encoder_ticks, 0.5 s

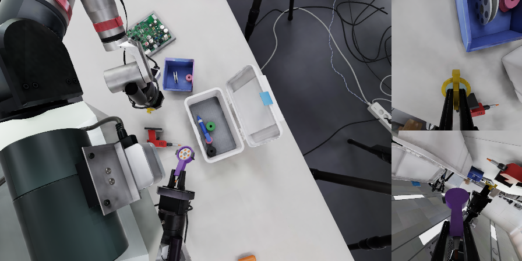R joints -20 -45 91 -86 -49 -58 31, 119 -21 171, 53 85 1, -76 48 -43, 20. L joints -51 72 -100 -123 20 46 -54, 121 263 77, 3 -4 -100, 75 -65 5, 8. Camera 182 -23 918, 6 14 -99, 91 -40 0
1816,1539,3083,1065,1495,1385,2405,20,1472,2866,912,651,2272,2576,1430,8

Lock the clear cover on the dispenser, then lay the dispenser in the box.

1816,1539,3083,1065,1495,1385,2404,0,1305,2893,865,459,2233,2569,1488,0
